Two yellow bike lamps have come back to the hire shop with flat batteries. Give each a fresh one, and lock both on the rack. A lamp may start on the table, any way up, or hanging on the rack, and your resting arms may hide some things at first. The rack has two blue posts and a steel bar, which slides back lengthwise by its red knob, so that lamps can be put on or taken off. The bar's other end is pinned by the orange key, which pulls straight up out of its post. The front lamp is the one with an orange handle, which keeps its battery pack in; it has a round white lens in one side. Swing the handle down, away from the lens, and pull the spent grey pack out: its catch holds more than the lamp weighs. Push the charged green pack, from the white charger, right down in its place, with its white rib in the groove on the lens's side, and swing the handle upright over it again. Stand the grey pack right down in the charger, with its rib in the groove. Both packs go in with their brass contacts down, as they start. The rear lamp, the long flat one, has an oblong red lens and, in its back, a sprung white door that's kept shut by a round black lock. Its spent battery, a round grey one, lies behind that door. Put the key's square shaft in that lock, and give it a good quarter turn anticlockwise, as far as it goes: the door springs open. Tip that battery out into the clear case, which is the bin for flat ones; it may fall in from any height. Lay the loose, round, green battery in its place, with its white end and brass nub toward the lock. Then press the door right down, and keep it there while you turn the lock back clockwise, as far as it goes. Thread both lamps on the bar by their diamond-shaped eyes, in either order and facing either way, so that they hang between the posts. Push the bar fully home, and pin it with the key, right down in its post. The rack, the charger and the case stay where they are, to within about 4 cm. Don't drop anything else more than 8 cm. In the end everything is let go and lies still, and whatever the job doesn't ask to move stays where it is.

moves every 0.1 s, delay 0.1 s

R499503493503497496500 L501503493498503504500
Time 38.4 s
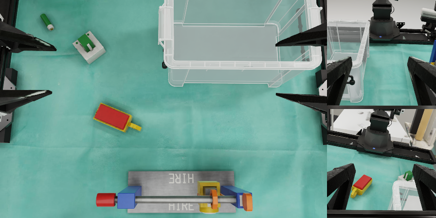C579 R545591284400500498498481598064 L460593282600498499499496400063

R498505486507495491500 L503507487497505508500
R498503485507494491490 L504506484497506509495
R498498485506494494490 L505502484497506508495
R496499478510491489494 L507507474495508517500
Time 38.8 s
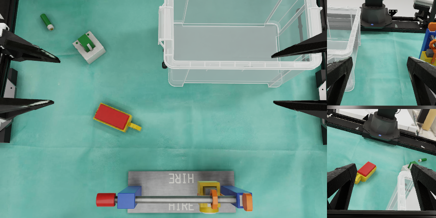C579 R545594281401511494491475596058 L460596278600507494494492401061

R495504470515487482500 L510513462494511525500
R494509460521482475492 L510516456495511529494
R494511457523479471492 L510516457496510529494
R494511456524477469488 L510517455501508533491
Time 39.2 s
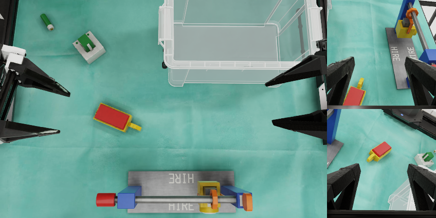C579 R543598271409537484468460586050 L462603266591536480487480403056

R495511456524476469492 L511519451503507537493
R495510457524475469489 L512521447507504539491
R496509458523475469493 L512521446511501539494
R496509458523474469490 L511520448515498536500
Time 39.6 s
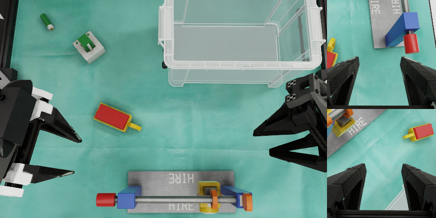C579 R541605255443579479425460553035 L466614246558579479492479403044

R497508458522473470493 L511517450517496532500
R497507459521473470500 L511517462514496522500
R497506461519474471500 L510518472511497515500
R498508467515478476500 L509514486506498506500
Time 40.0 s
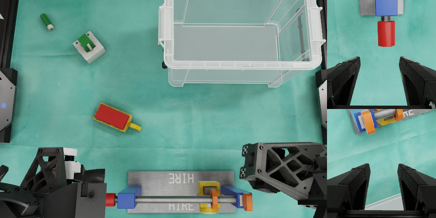C579 R538610241483598492402485515029 L468624232528596496501496400044

R498511472512481481500 L508510495
R500512482506489490500 L506501499
R501512490502495496500 L505496500
R500503496 L503493501
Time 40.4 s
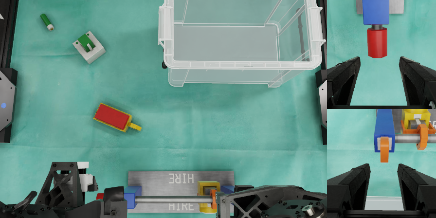C579 R538616235502600502400502500029 L470628230526597499501498400044

R501498498 L502493501
R502495498 L502493501
R502495498 L502493501
R502495498 L502493501
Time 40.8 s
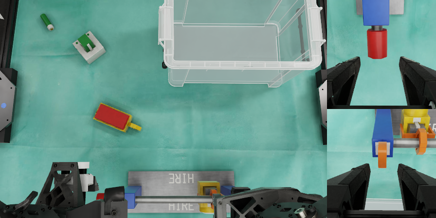C579 R537618234502600502400502499029 L470629230526597499502499400044

R502495498 L501494501
R502495498 L501494500
R501495499 L501495500
R502495499 L501498500
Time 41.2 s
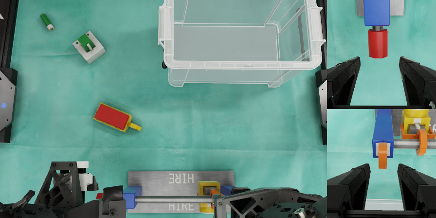C579 R537618234502600502400502499029 L470627230527596499502498400044

R501496500
R501498500
hold
hold
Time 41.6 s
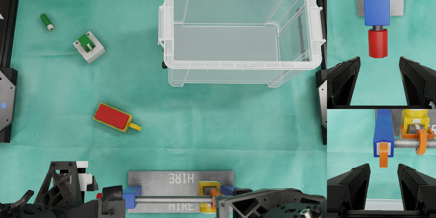C579 R537617234501600501400501498029 L470627230527596498502498400044

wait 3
R500510500 L503504501
R500518500 L505509503501500501500
R499523500 L507518504
R498524500 L508526505
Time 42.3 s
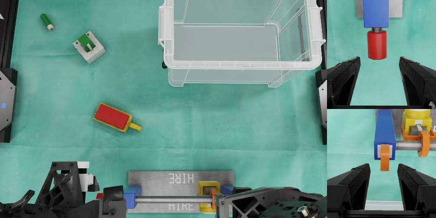C579 R538620234501600501400501498028 L471628230528596498502497400044

R498517499 L506526504
R499511500 L503525505
R499506500 L500518504
R499505500 L499513504
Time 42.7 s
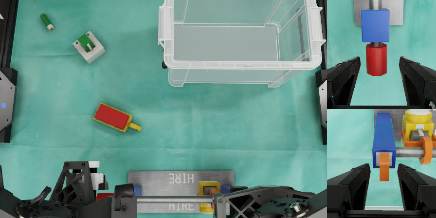C579 R538623234500600501400500498028 L474633230529596498502497400044

R499505500 L498511504
R499505500 L498510504
R499504500501501499472 L498510505
R500502500501501500472 L497510504
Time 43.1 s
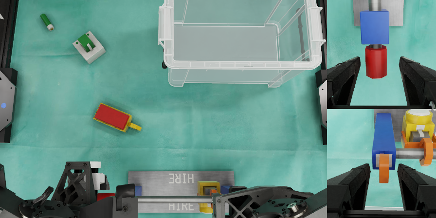C579 R538624234501600501400501498022 L474634230529596498502497400044

R500501500501501500485 L498507503
R500500500501500500492 L499504502
R500500500500500500492 L500502502
R500501500500501500492
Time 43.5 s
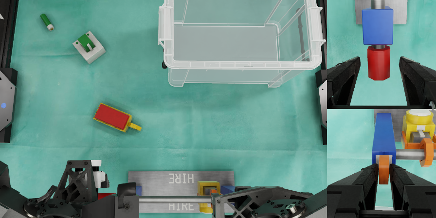C579 R537625234501600502400501498009 L473636231527596499502498400044

L500500500500501500467
L500500500500500500467
L500499500500500500479
L499500500500500500488
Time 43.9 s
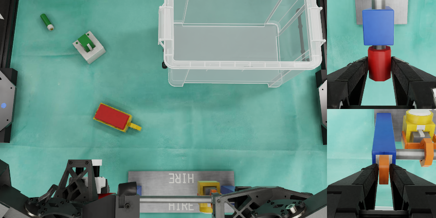C579 R537625234501600502400501499009 L473636231527596499501499400024

L500500500500500500488
L500500499500500500488
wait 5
R499489500499500501492
R498478499499500502492
R498469499498499503492
R498464499498500503492
R498466499498500503492
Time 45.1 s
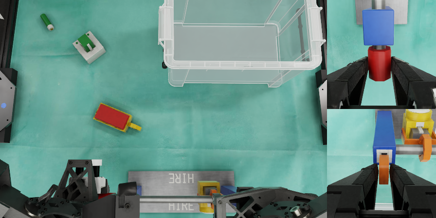C579 R538621234501600502400501499009 L473636231527596499501499400024

R498470499498500503492
R498478499
R498485498
R498488499498500503492
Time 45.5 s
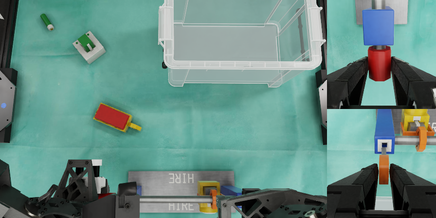C579 R538615234501600502400501499009 L473636231527596499501499400024

R498488499498500503492
R498488499498500503492
R498489499
R498492499
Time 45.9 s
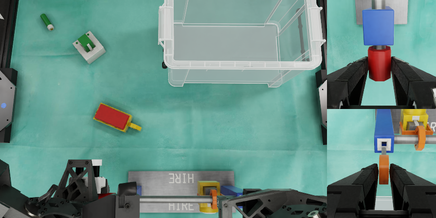C579 R538614234500600502400500499009 L473636231527596499501499400024

R498495499
R499498500
hold
hold
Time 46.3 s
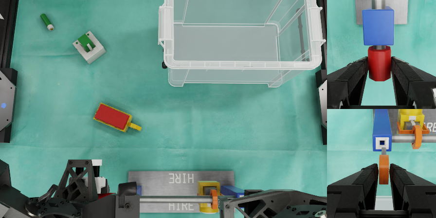C579 R537612233499600500400499499009 L473636231527596499501499400024

hold
L492500500
L485500500
L474499501
L468500500
L464500500
L464500501
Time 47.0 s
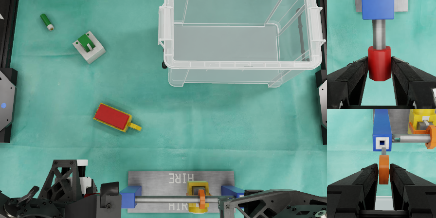C579 R537612233499600500400499499009 L465636231527596499501499400024

L465500500
L467500500
L473500501
L479500500
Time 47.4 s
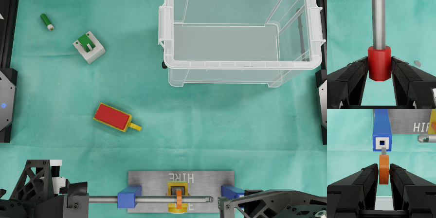C579 R537612233499600500400499499009 L456636231527596499501499400024

L487500500
L492500501
L495500501
L496500501
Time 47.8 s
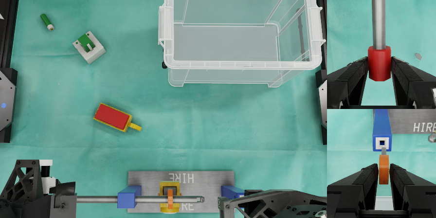C579 R537612233499600500400499499009 L452636231527596499501499400024

L496500501
L496501500
L497500500
L498500500
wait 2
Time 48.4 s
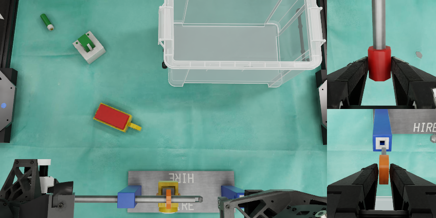C579 R537612233499600500400499499009 L452636231527596499501499400024

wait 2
L500500500500500500519
L499500500500500500519
L500500500500500500515
hold
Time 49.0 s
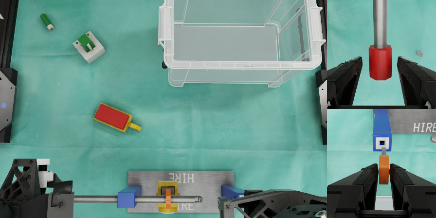C579 R537612233499600500400499499009 L451636232527596499502499400040

hold
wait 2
L499491499
L497483499
L501470507500502499506
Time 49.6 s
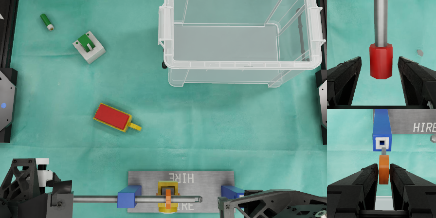C579 R537612233499600500400499499009 L451635232526597500502499400041

L508461514500504499506
L523476533504507504510
L535494549508508509507
L541513557508509515509
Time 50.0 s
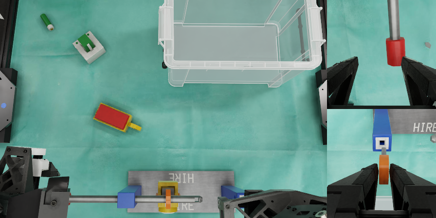C579 R537612233499600500400499499009 L455626241522597502490505401052

L540523556508510519506
L538531553505510520509
L536535551502510521506
L532540545499509520505
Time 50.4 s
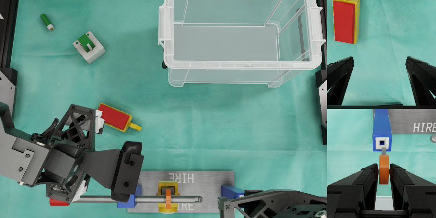C579 R537612233499600500400499499009 L466635258502600509475509404061

L530543541497508520500
L520542529496506515500
L512538520497503510500
L504529510498501504500
